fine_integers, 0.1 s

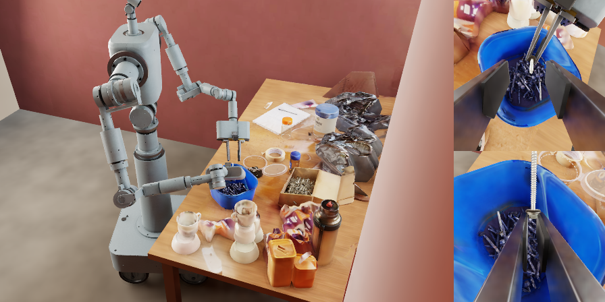R 399 -248 118, 21 68 -70, 98 -13 17, 9. L 404 -176 180, 4 -71 -70, -98 -17 13, 43. Base. Camera 405 -1745 1294, -2 83 -56, 100 2 0
39921,-24774,11831,-18890,-17772,-9477,925,40426,-17586,17982,19244,-15257,6819,4263,0,0,0

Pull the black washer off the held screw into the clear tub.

39876,-24786,11803,-18890,-17772,-9477,39,40500,-19455,16181,19259,-15253,6806,4232,0,0,2
